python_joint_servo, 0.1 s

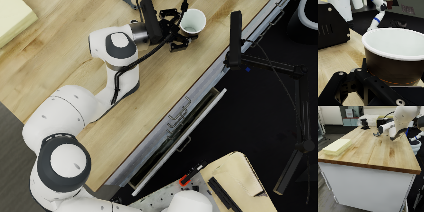R joints 48 67 -69 -112 -29 137 -59, 557 -342 269, -17 -97 -18, -98 18 -6, 74. Camera 139 -9 1207, 23 -11 -97, -44 -90 0
arm.servo_j([0.833, 1.175, -1.198, -1.959, -0.498, 2.385, -1.026])
arm.gripper.move(0.074)

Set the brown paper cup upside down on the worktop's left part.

arm.servo_j([0.912, 1.117, -1.219, -1.996, -0.473, 2.339, -0.994])
